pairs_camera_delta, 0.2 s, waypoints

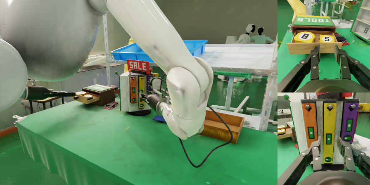R 28 1 991, -31 -26 91, 95 -9 30, 37. L -384 9 1088, 70 4 71, 70 9 -70, 33. Camera 422, 0 -96 -28

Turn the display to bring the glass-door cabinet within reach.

R: position x=+17 y=+8 z=-30 rotation rx=-0.1 ry=+0.1 rz=+0.0 grip=+1 | L: position x=+18 y=-18 z=-9 rotation rx=-3.8 ry=+8.1 rz=-0.2 grip=+1
